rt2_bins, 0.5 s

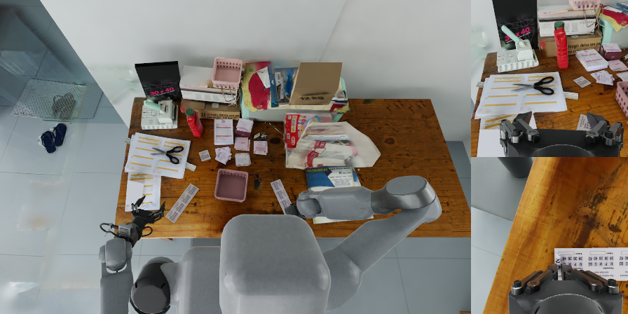R 269 -272 16, 0 0 -100, 93 37 0, 8. L 303 342 208, 80 -19 -56, -24 -97 -1, 89. Camera 35 24 1322, 38 -2 -92, 0 -100 2

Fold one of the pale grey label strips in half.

0 134 130 156 128 128 128 255 128 128 128 128 128 128 0
